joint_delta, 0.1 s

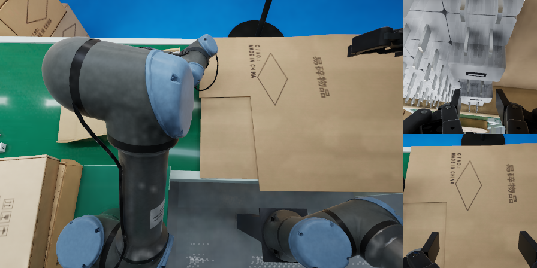R joints -72 -54 -112 -77 82 14, 374 -337 435, 48 0 -88, 2 -100 1, 87. L joints -103 -132 -96 -59 135 59, 585 206 1, -4 74 -67, -98 -15 -10, 42. Camera 80 -3 768, 33 1 -94, 1 -100 0

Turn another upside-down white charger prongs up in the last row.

L499499497505500503460
